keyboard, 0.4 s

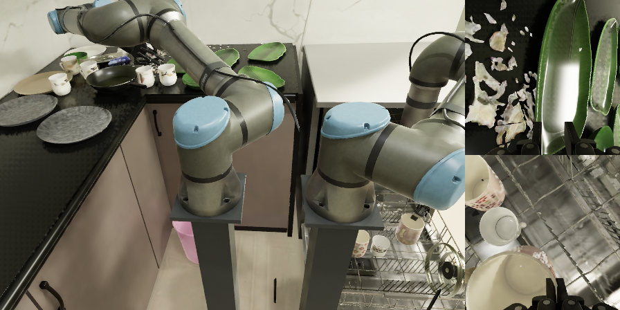R 653 981 864, -13 98 12, 65 0 76, 4. L -339 500 1359, 76 64 15, 64 -77 5, 24. Camera 1393, -3 60 80, 100 5 0

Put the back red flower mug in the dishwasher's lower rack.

R> a4 f59 w5 q8 x4
